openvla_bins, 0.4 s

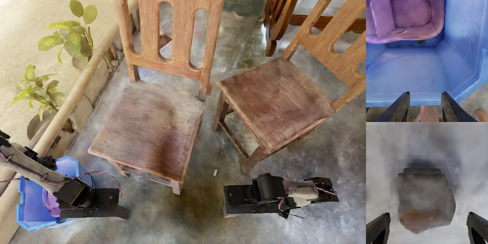R 530 511 1249, -6 56 83, 82 50 -28, 73. L -616 241 1023, -2 44 90, -27 -87 42, 29. Camera 1367, 0 -47 -88

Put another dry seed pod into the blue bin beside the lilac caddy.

131 121 117 128 128 128 210 128 128 128 128 128 128 84
